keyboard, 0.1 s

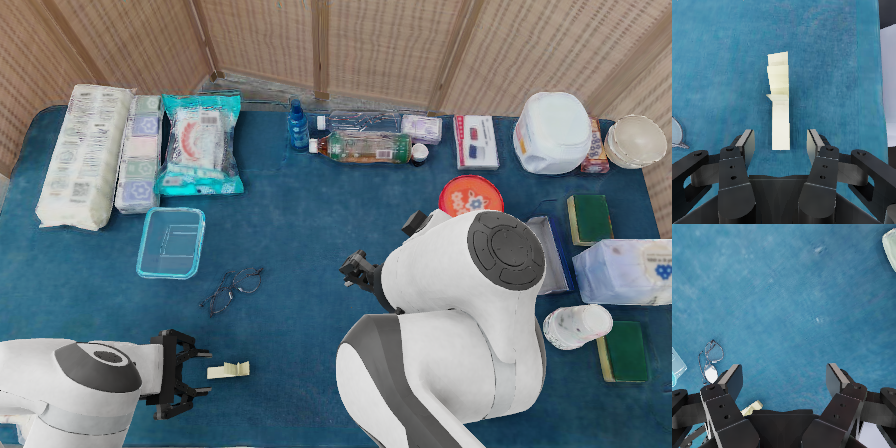R 65 644 132, -24 97 8, 79 24 -57, 74. L -222 795 28, 48 88 4, 8 0 -100, 47. Camera 844, 2 93 36, 100 -2 0

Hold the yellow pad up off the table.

-
